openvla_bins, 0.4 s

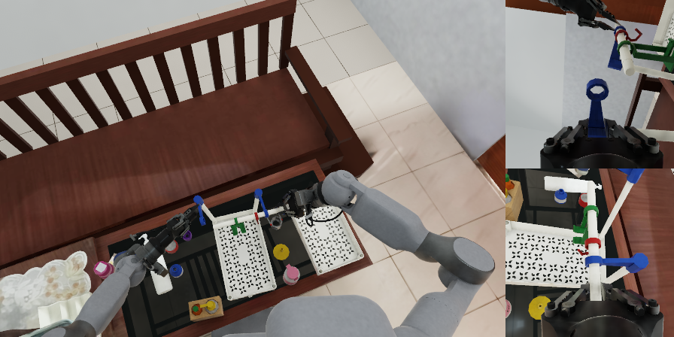R 85 144 1250, -54 30 79, -25 -95 19, 15. L -187 134 1237, 70 -66 26, 16 50 85, 23. Camera 1461, -1 -44 -90

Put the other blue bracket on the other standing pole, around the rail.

128 128 128 128 128 128 0 129 132 136 128 128 128 0
